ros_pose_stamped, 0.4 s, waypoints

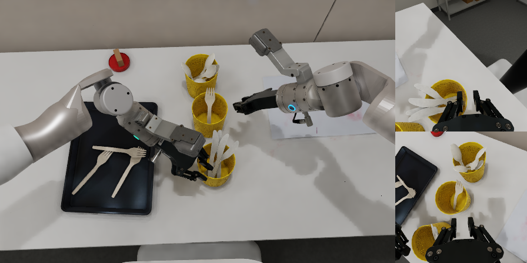R 491 -121 175, 33 49 -81, 58 -78 -24, 22. L 338 -30 143, -41 -70 -59, -86 52 -1, 21. Camera 149 -10 852, 38 -1 -93, -3 -100 0
right_pose: {position: {x: 0.4908, y: -0.1206, z: 0.1754}, orientation: {x: -0.913, y: -0.265, z: -0.236, w: 0.201}}
right_gripper: {position: 0.0221}
left_pose: {position: {x: 0.3383, y: -0.0297, z: 0.1427}, orientation: {x: 0.436, y: -0.777, z: 0.227, w: 0.393}}
left_gripper: {position: 0.0207}

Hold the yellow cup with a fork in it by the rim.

right_pose: {position: {x: 0.5022, y: -0.1079, z: 0.1629}, orientation: {x: -0.919, y: -0.222, z: -0.289, w: 0.151}}
right_gripper: {position: 0.0225}
left_pose: {position: {x: 0.3569, y: 0.0017, z: 0.1701}, orientation: {x: 0.474, y: -0.789, z: 0.198, w: 0.337}}
left_gripper: {position: 0.0219}
